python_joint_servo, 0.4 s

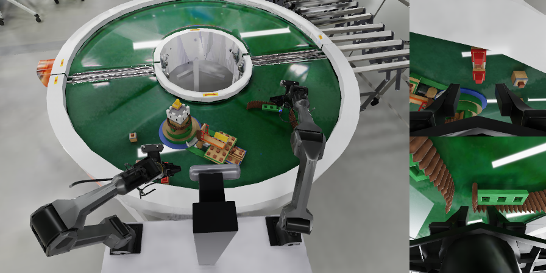R joints -13 136 -119 0 50 1, 574 -415 79, 48 -11 -87, 21 98 0, 30. L joints -48 70 -44 20 53 -60, 210 166 123, 41 -1 -91, -4 100 -3, 50. Camera -181 28 920, 57 -4 -82, -5 -100 1
right.servo_j([-0.221, 2.378, -2.080, 0.003, 0.875, 0.018])
right.gripper.move(0.030)
left.servo_j([-0.831, 1.229, -0.764, 0.356, 0.929, -1.047])
left.gripper.move(0.050)

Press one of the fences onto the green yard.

right.servo_j([-0.241, 2.404, -2.088, -0.002, 0.839, 0.050])
left.gripper.move(0.051)
